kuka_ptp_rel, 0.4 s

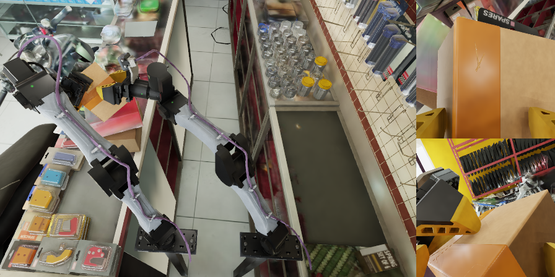R joints 47 137 133 10 -37 24, 378 375 366, 10 99 9, 94 -6 -34, 87. L joints 52 112 136 -82 41 -18, 347 445 349, 76 -8 -64, 52 -50 69, 61. Camera -178 43 926, 55 1 -83, 5 -100 2

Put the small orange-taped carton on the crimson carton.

R: PTP_REL {A1 -1.12, A2 -0.56, A3 -2.38, A4 1.63, A5 5.84, A6 -0.91}
R: GRIP(86.3)
L: PTP_REL {A1 -3.05, A2 2.54, A3 0.18, A4 5.54, A5 -0.69, A6 -0.53}
L: GRIP(60.4)
